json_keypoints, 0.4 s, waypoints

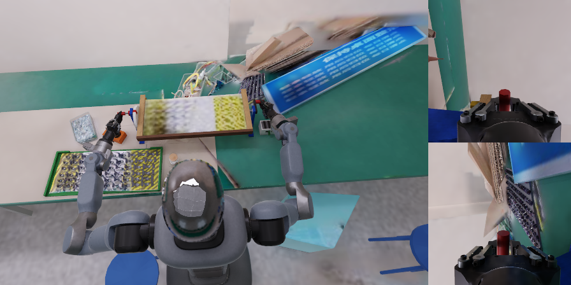R 713 -351 166, 91 27 -32, -34 0 -94, 22. L 647 416 213, 95 -30 0, 0 0 100, 19. Camera -116 -39 1245, 47 -3 -88, -6 -100 0
{"right": {"points": [604.3, -383.5, 205.0, 720.2, -351.4, 185.7, 706.2, -351.3, 146.5]}, "left": {"points": [532.7, 451.6, 212.3, 647.1, 415.6, 232.2, 647.2, 415.6, 193.4]}}

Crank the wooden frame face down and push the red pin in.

{"right": {"points": [604.7, -383.6, 205.9, 716.8, -351.4, 175.9, 709.6, -351.3, 156.4]}, "left": {"points": [532.9, 432.9, 213.3, 647.3, 396.7, 222.9, 647.3, 396.8, 202.5]}}
